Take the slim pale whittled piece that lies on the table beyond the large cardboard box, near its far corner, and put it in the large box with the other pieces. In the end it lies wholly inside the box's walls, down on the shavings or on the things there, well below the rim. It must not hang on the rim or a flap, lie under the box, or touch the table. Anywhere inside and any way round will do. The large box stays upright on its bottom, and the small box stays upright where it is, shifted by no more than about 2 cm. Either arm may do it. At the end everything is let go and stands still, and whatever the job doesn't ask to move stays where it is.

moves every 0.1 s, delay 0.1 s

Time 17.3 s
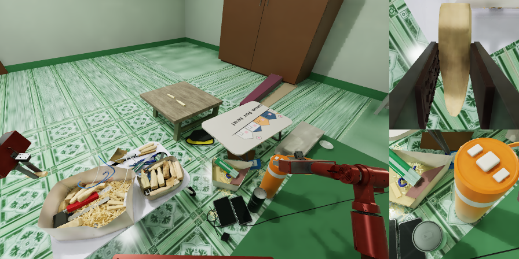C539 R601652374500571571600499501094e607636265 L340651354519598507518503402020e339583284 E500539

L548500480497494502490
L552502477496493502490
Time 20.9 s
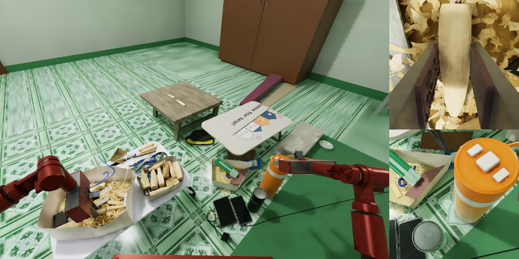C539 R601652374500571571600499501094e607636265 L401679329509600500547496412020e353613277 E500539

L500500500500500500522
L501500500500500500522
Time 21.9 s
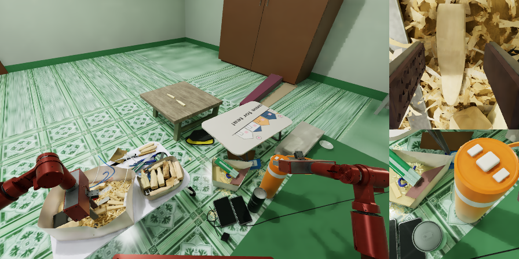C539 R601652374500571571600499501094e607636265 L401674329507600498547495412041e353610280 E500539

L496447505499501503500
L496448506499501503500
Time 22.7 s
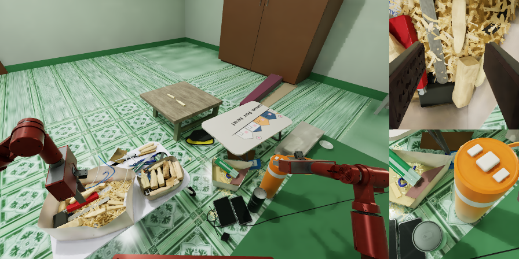C539 R601652374500571571600499501094e607636265 L398649331502600496547495412041e353599291 E500539

hold
hold
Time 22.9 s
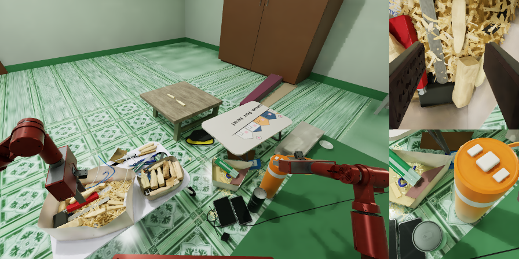C539 R601652374500571571600499501094e607636265 L398649331502600496547495412041e353599291 E500539

hold
hold
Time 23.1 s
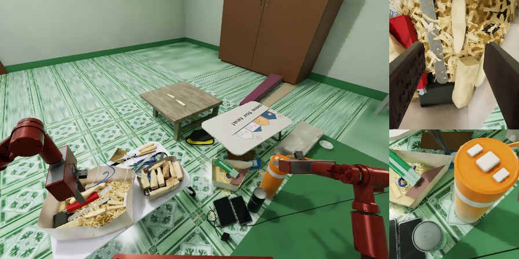C539 R601652374500571571600499501094e607636265 L398649331502600496547495412041e353599291 E500539

hold
hold
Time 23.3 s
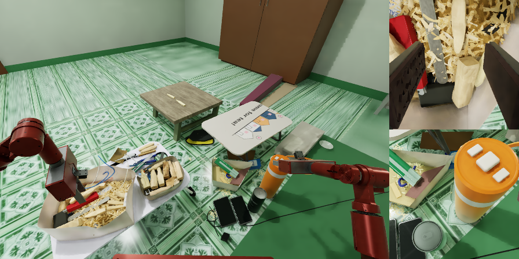C539 R601652374500571571600499501094e607636265 L398649331502600496547495412041e353599291 E500539

hold
hold
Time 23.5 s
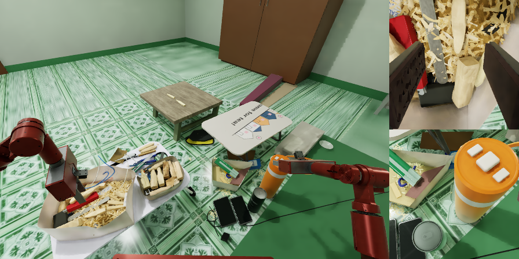C539 R601652374500571571600499501094e607636265 L398649331502600496547495412041e353599291 E500539

hold
hold
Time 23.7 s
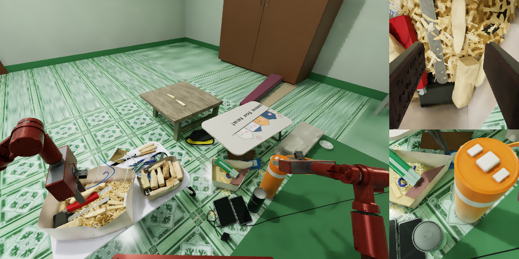C539 R601652374500571571600499501094e607636265 L398649331502600496547495412041e353599291 E500539

done
